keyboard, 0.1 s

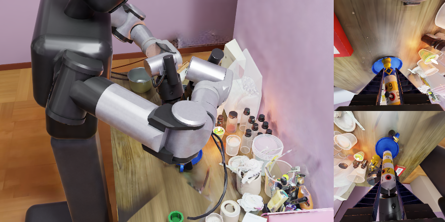R 63 913 981, -15 93 34, -91 1 -42, 40. L 56 1054 1033, 23 93 -27, 97 -19 17, 35. Camera 1110, 0 67 74, 100 0 0

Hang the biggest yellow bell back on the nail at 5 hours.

R> x11 L> d1 f1 s2
